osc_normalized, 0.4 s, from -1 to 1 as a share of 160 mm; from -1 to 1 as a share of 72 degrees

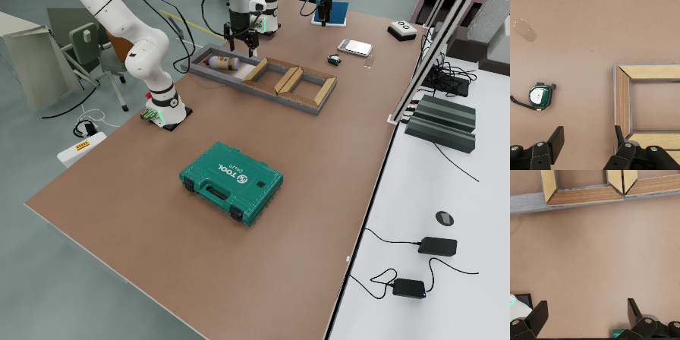R 310 -299 329, 0 -1 -100, 100 -4 0, 90. L 481 233 293, 26 -1 -97, 3 -100 1, 60. Camera 876 -1126 869, -31 51 -80, 86 51 -1

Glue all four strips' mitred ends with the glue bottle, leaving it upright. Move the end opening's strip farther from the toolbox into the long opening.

[-0.478, 0.400, -0.258, 0.001, 0.000, 0.347, -1.00, -0.028, -0.325, -0.615, 0.012, -0.033, -0.015, -0.35]
